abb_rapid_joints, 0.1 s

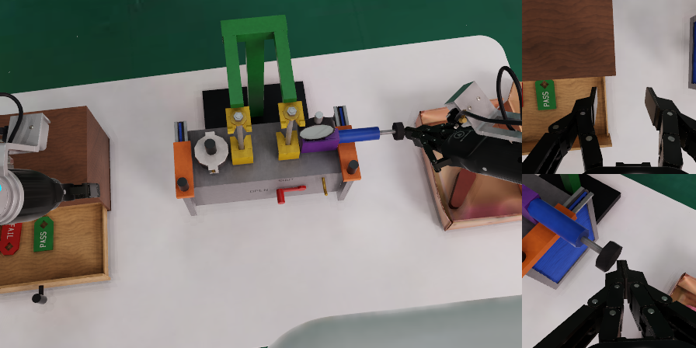R joints 96 -38 -83 51 -48 -43 23, 594 -258 190, 54 46 -70, 64 -77 -1, 0. L joints -120 46 99 -70 92 63 -117, 532 305 187, 32 -9 -94, -1 -100 9, 51. Camera 253 27 980, 34 -3 -94, -8 -100 0
T_ROB_R: MoveAbsJ [95.5,-38.1,-83.3,50.9,-48.4,-42.7,22.6], vmax, fine, tool0;
T_ROB_R: g_MoveTo 0.0;
T_ROB_L: MoveAbsJ [-119.7,45.6,98.9,-70.1,91.8,62.6,-117.2], vmax, fine, tool0;
T_ROB_L: g_MoveTo 51.0;

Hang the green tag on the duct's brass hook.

T_ROB_L: MoveAbsJ [-115.0,38.0,98.9,-69.5,91.0,58.4,-109.0], vmax, fine, tool0;
T_ROB_L: g_MoveTo 52.4;
